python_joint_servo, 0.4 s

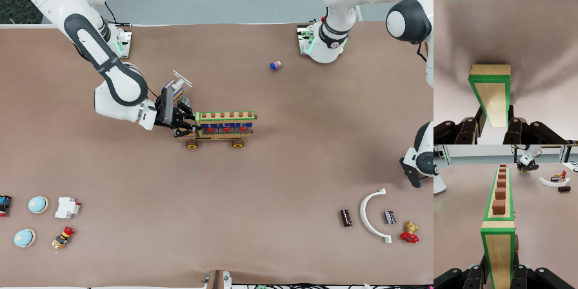R joints 3 21 32 -124 90 142 -136, 455 -51 170, -2 86 -51, 100 2 0, 32. L joints 8 46 14 -98 52 133 52, 566 911 19, -19 68 -70, -96 -27 0, 31. Camera 861 37 1038, -35 -2 -94, -1 100 -2
right.servo_j([0.061, 0.374, 0.562, -2.160, 1.566, 2.485, -2.378])
right.gripper.move(0.032)
left.servo_j([0.144, 0.798, 0.250, -1.706, 0.916, 2.327, 0.911])
left.gripper.move(0.031)

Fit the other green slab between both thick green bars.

right.gripper.move(0.000)
left.servo_j([0.148, 0.794, 0.244, -1.703, 0.907, 2.324, 0.924])
left.gripper.move(0.000)
